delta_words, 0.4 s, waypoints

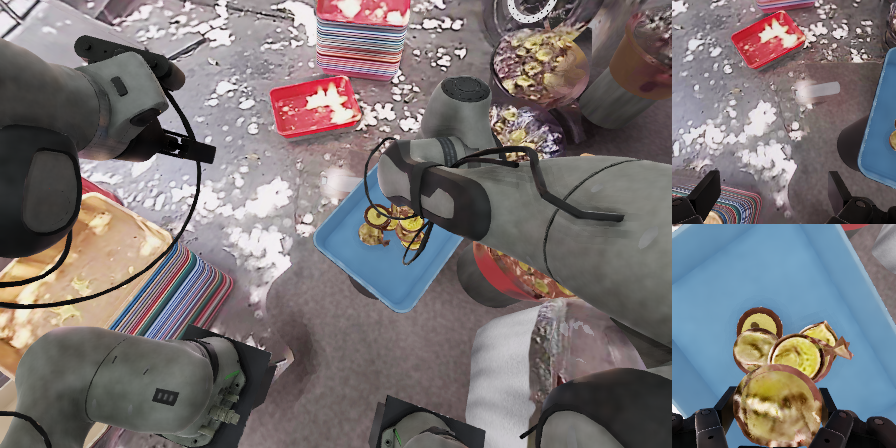R 183 688 349, 1 100 -3, 29 -3 -96, 70. L -250 444 327, 13 88 46, 95 2 -31, 88. Camera 1309, 0 92 39, 100 0 0

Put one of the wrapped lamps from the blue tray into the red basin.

R right 154 down 12 near 16 tipleft 1 close 40 L right 132 down 91 away 7 tipnear 8 cw 13 tipleft 6
